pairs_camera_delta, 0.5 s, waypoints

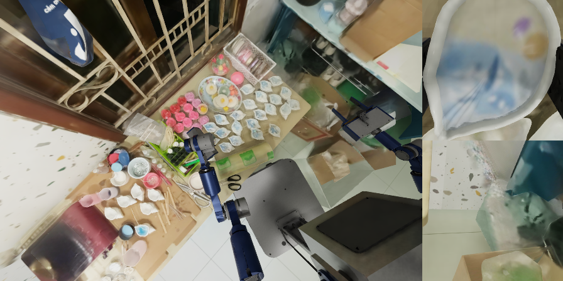R 657 -174 832, -41 -76 51, 81 -56 -19, 86. L -6 9 891, 24 -3 97, 61 78 -12, 54. Camera 913, 0 -15 -99

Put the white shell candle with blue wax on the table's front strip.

R: position x=+0 y=+0 z=+0 rotation rx=+0.0 ry=+0.0 rz=+0.0 | L: position x=+1 y=+0 z=-12 grip=-6
